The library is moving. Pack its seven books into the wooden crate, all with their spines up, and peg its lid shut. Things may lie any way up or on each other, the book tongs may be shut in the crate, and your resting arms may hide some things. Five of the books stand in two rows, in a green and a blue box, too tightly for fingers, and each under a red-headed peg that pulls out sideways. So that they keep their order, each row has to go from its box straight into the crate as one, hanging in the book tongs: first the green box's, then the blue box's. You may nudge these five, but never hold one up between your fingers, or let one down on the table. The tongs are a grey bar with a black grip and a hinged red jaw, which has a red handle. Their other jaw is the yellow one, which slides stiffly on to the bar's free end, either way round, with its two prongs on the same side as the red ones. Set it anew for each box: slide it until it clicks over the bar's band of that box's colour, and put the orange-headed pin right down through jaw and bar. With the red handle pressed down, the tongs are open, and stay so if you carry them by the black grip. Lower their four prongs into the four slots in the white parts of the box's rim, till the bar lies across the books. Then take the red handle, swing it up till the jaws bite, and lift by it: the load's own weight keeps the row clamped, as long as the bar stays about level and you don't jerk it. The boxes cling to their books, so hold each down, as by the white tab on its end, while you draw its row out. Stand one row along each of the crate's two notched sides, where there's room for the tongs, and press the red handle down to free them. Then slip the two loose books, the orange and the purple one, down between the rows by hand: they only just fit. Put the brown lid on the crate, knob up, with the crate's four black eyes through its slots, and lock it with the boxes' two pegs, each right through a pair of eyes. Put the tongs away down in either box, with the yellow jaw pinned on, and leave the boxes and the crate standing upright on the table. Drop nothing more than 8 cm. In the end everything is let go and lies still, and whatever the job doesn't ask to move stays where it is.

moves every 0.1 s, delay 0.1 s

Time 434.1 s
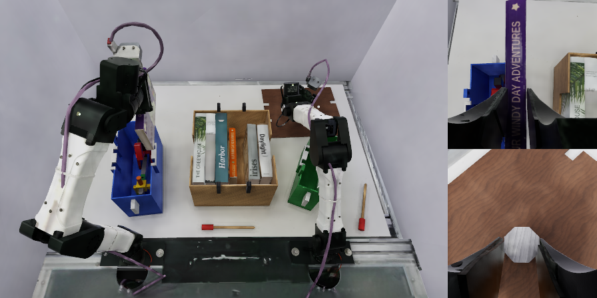C559 R588727443560547564573501431032 L450635376495549587600500506022

L525476500509496498490
L531475500510497499490
L525475500510497498490
L524479500510496498490
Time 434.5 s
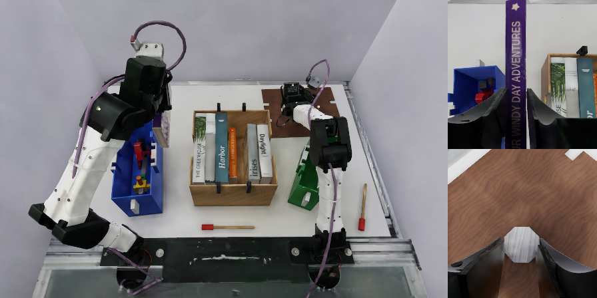C559 R588727443560547564573501431032 L462634376497547588600501502022

L523479499510494498490
L531477498511495498490
L525477498510496497490
L523482498510495497490
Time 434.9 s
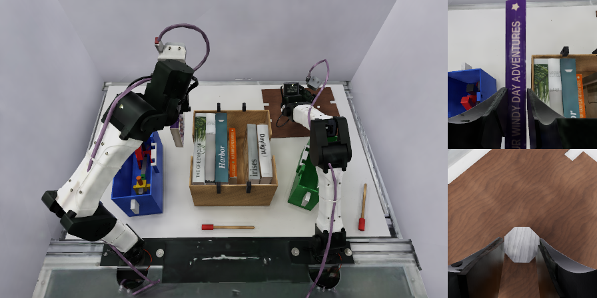C559 R588727443561547564573501431032 L475634376499544590600503500022

L521483497510493497490
L528481496512493497490
L524480497511494496490
L524484497510494496490
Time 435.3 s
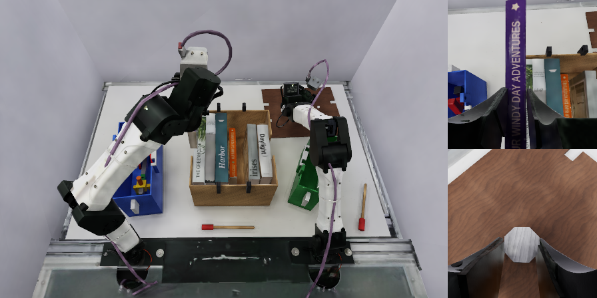C559 R588727443561547564573501431032 L486636374498542591600505499022

L522484496511494495490
L528483494512494494490
L521482494511495494490
L524485495511495494490
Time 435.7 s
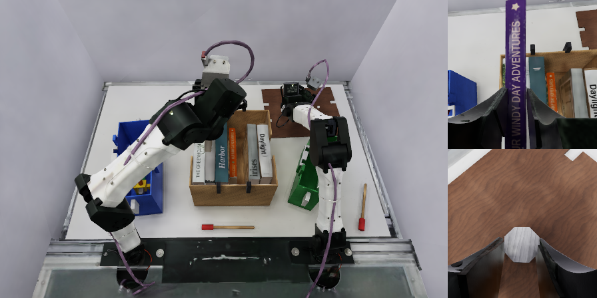C559 R588727443561547564573501431032 L496639372499539592600506498022

L523486495511494494490
L528486493512494494490
L523484493511495494490
L521488494510495494490
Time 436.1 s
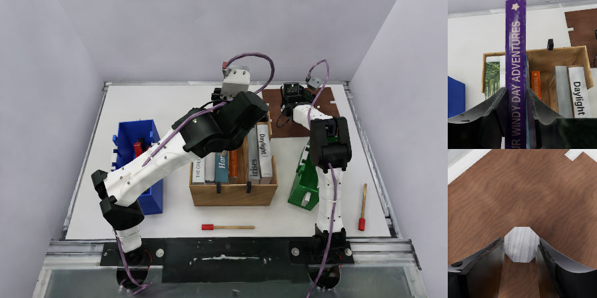C559 R588727443561547564573501431032 L507643369501536593600507497022

L515488496510494494490
L513487496510494493490
L513488496510494494490
L507488498509494494490
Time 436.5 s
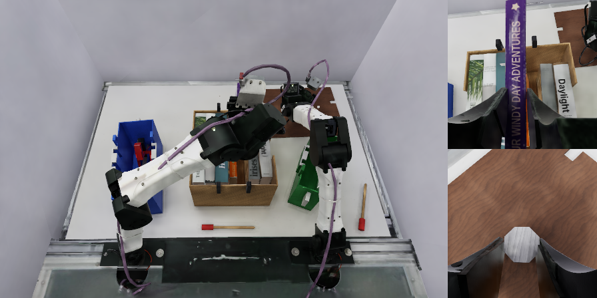C559 R588727443561547564573501431032 L515645367502533594600505496022

L501491500507494496490
L497493502506494496490
L495496502506494497490
L495498502506494497490
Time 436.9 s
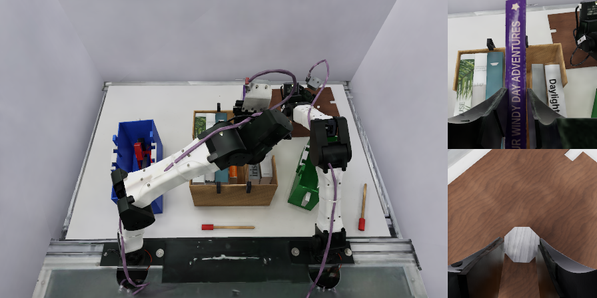C559 R588727443561547564573501431032 L517647367502532595600504497022

L495496501506495497490
L494490500506495496490
L494486499506495495490
L493484499506495495490
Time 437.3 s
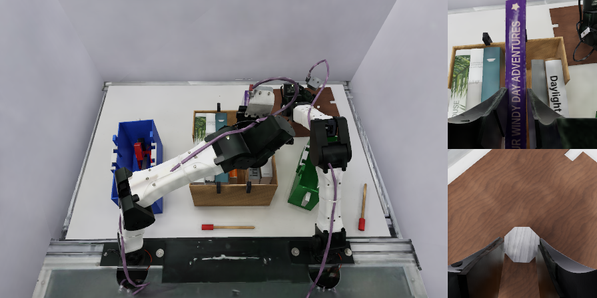C559 R588727443561547564573501431032 L519652367501533594600506497022

L492484499506495495490
L491484500506495496490
L490483500506495496490
L490480500506495496490
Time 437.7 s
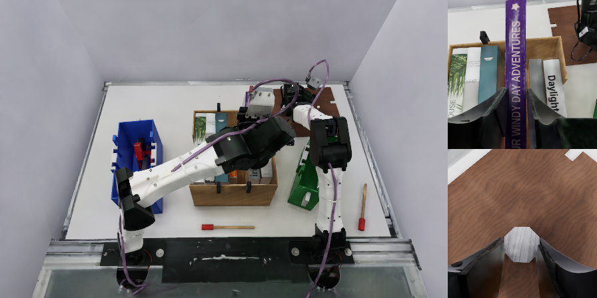C559 R588727443561547564573501431032 L519653367501533594600505497022

L489480500506495496490
L489480499506495497490
L490481499506496497490
L491482499505496497490
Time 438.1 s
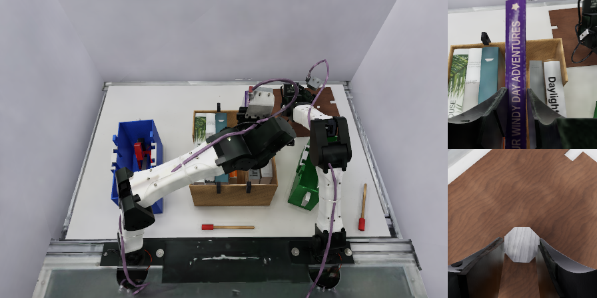C559 R588727443561547564573501431032 L519652367500531595600504499022

L492484499504498497490
L493488500502498498490
L496494500
hold
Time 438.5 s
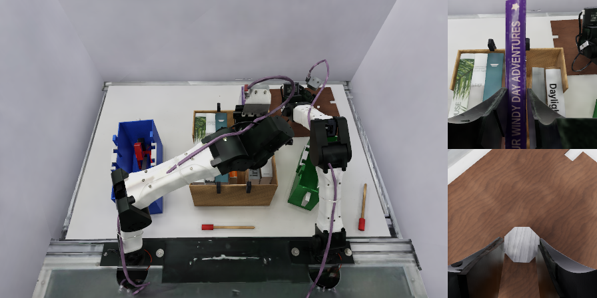C559 R588727443561547564573501431032 L516647367498527596600501502022

L502503500
L502503500
L502503500
L502503500
L503504501
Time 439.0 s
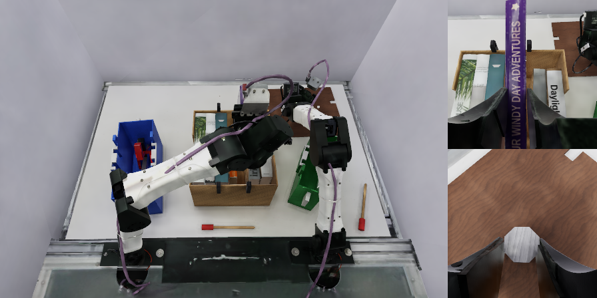C559 R588727443561547564573501431032 L516647367498527596600501502022

L503505501
L503505501
L503506501
L504505501
L504505501
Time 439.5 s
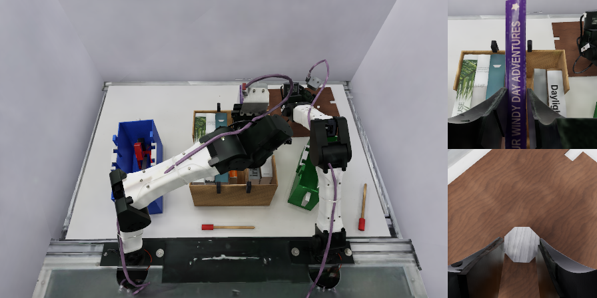C559 R588727443561547564573501431032 L516647367498527596600501502022

L503504501
L501502500
hold
hold
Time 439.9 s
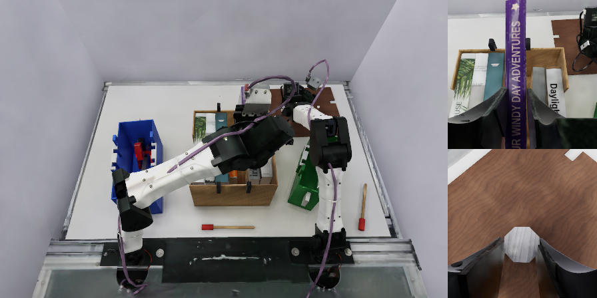C559 R588727443561547564573501431032 L517648367498528596600502501022

hold
L501506500499500498490
L504512499498499497490
L504519499496499496490
L503526500495499497490
L501533501494500499490
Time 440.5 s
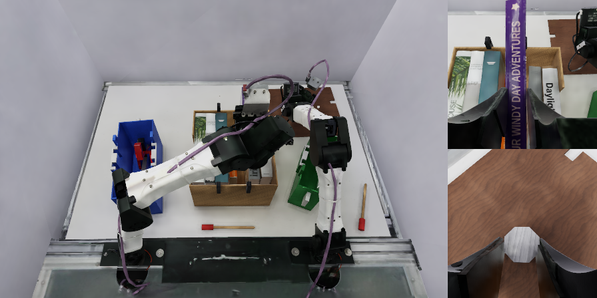C559 R588727443561547564573501431032 L518649366499530595600497502022

L500537501494500500490
L500532502494500499490
L499524504495500496490
L498518505496499495490
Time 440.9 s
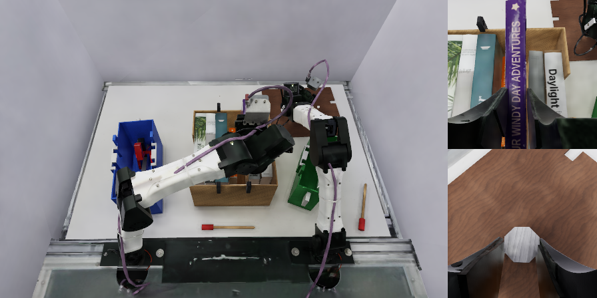C559 R588727443561547564573501431032 L519661366499537593600500501022

L498520505496499496490
L497520504496500497490
L498520504495500497490
L498527504494500497490
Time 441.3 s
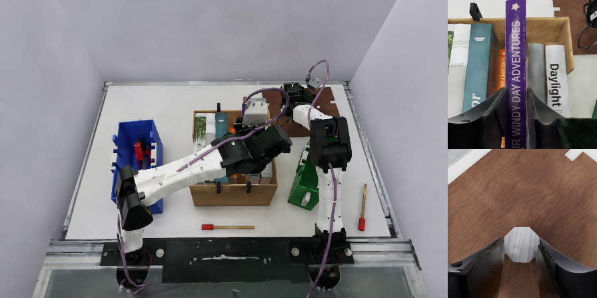C559 R588727443561547564573501431032 L518668367499542591600500501022

L497530505493500496490
L498538506492500496490
L498540505491500497490
L500536505491500496490
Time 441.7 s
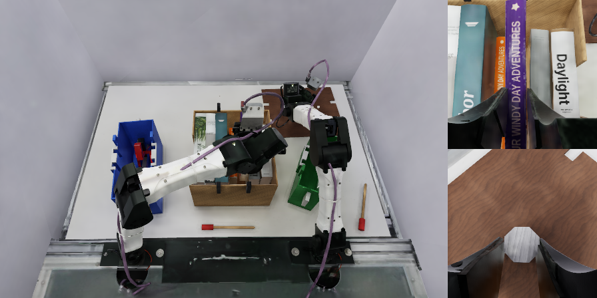C559 R588727443561547564573501431032 L517679368499549587600499501022

L501532505492500496490
L502531505493500497490
L502525503495500498490
L501525503496500499490
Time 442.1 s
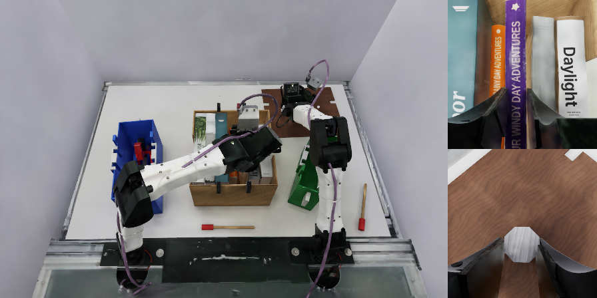C559 R588727443561547564573501431032 L517685369501555584600496502022

L501523502497500499490
L500522502497500499490
L500521503497499500490
L500517503
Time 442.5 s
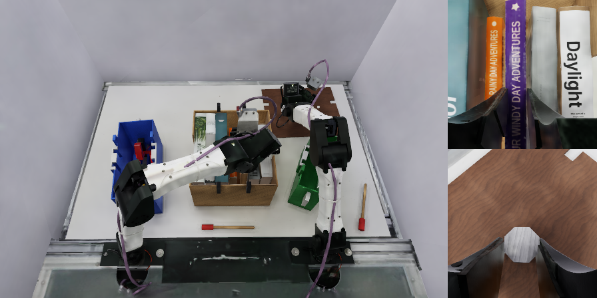C559 R588727443561547564573501431032 L517689369502557582600496501022

L500517503
L499518502
L498518502
L498517502
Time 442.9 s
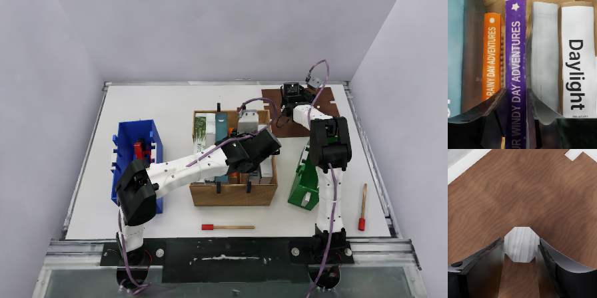C559 R588727443561547564573501431032 L518692369501558582600496502022

L499513502
L499510503
L499509503
L498509503
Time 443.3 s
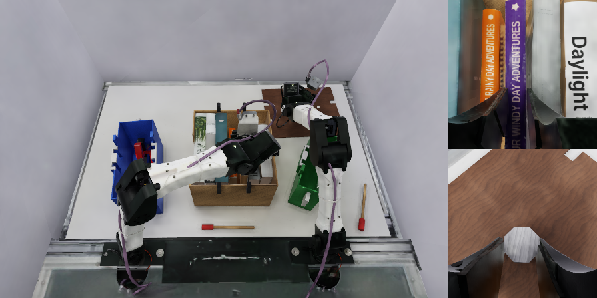C559 R588727443561547564573501431032 L518693369501558582600496502022

L498509502
L499509502
L499506501
L500503500
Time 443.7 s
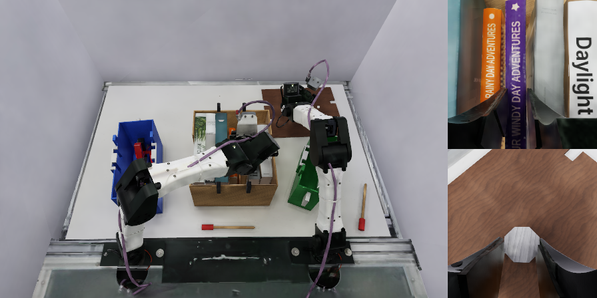C559 R588727443561547564573501431032 L517694370501558582600496502022

hold
hold
hold
L501501499500501500514
L501501499500501500508
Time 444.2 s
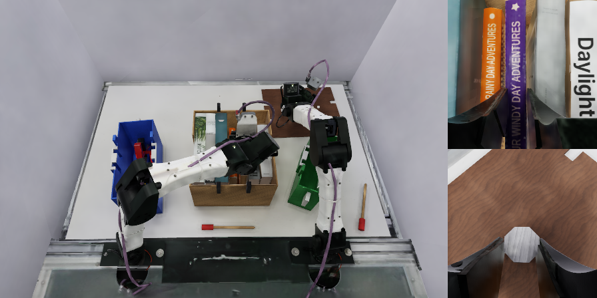C559 R588727443561547564573501431032 L517695370500558582600496502022

L501501499500501500507
L505501498
L504501498
L504501498
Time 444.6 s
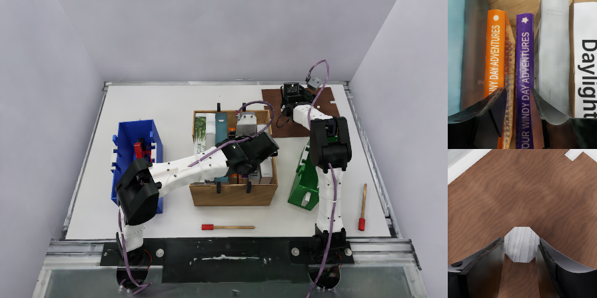C559 R588727443561547564573501431032 L516695371499557582600497503029

L504501498
L504501498
L504500498
L503500499
L503501499
L503500499
L503501498
L504501498
L503489495
L501478491
L500464486
L499451481
L497456482
L492458474
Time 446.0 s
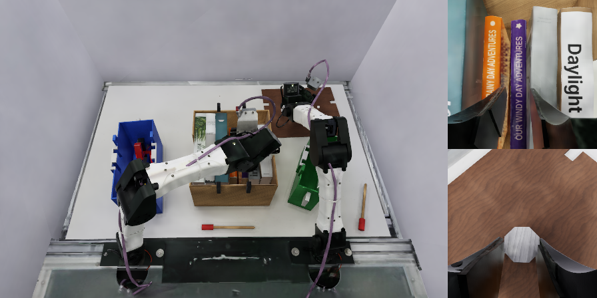C559 R588727443561547564573501431032 L520686369503556583600491502028

L485462470498499505500
L484467473498499505500
L483466469499499505500
L479472467499498507500
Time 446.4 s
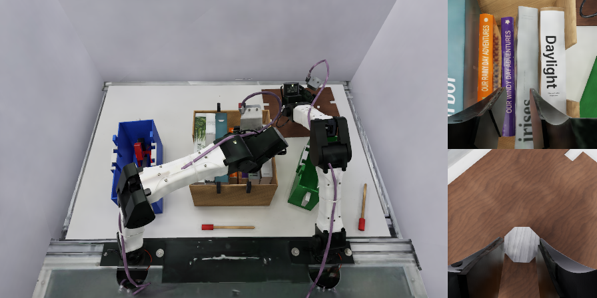C559 R588727443561547564573501431032 L521678362506558581599489501028

R500486500 L476475468499499509500
R500472501501500501490 L476475471500500508500
R500457501 L472481475499502510500
R500443502 L469483477498504510500
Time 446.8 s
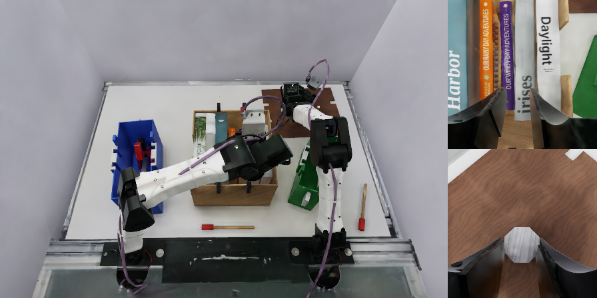C559 R588727442560549563573500431032 L521675354506560580600492499028

R502435506504500499490 L469482478498505510500
R503429509506500498490 L470482477497507510500
R507418512510501498490 L471488477496508511500
R507421515512501498490 L475494482496507511500
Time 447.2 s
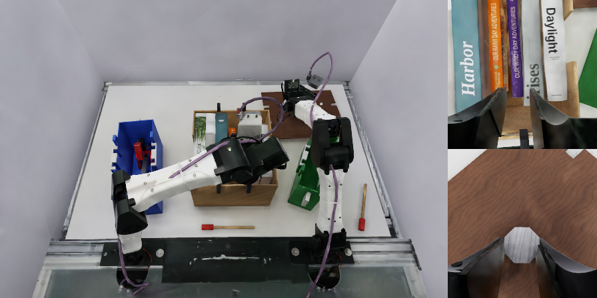C559 R587724438559555559573494432032 L517670350509561579600492495028

R507425517515501498490 L478498487497505511500
R507430519516501498490 L480500490498503510500
R510422518516502498490 L479500488497504511500
R510425519516502498490 L479499488498504510500
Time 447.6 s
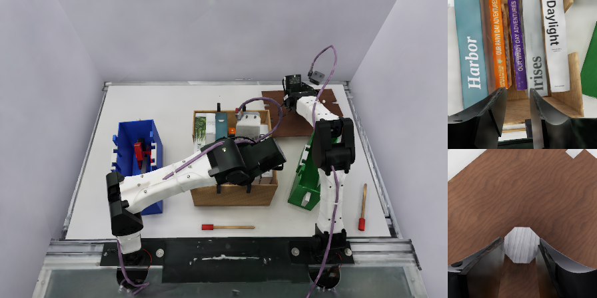C559 R587721437559557558573493433032 L516669348510563577600493493028

R509425520517502498490 L480499489498504510500
R508430520518501498490 L480498490499503509500
R509423518517501497490 L479497488498504510500
R509425518517501497490 L479497489498504510500
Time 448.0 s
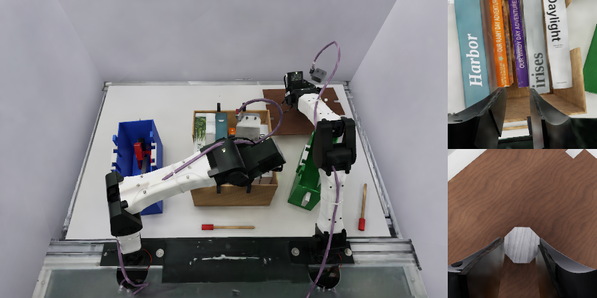C559 R588718437559557557573493432032 L516670347510564577599494491028

R509425519517501497490 L479497489498504510500
R509428519518501497490 L480496491499503509500
R511417516517501497490 L479495489499504509500
R510420516517501497490 L479495490499504509500
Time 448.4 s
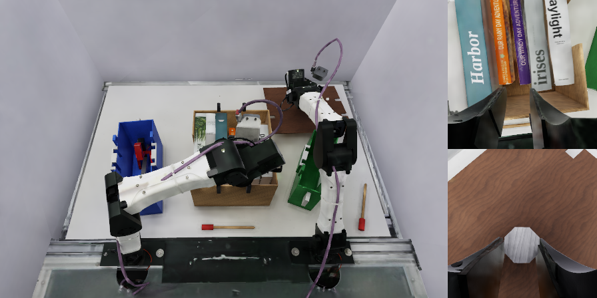C559 R589715437559557557573493432032 L516670346510564576599496490028

R509421517517501497490 L479495490499504509500
R509426517518501497490 L480496491499503509500
R510418514517500497490 L479496489498505509500
R510422514516500497490 L479497490498504509500
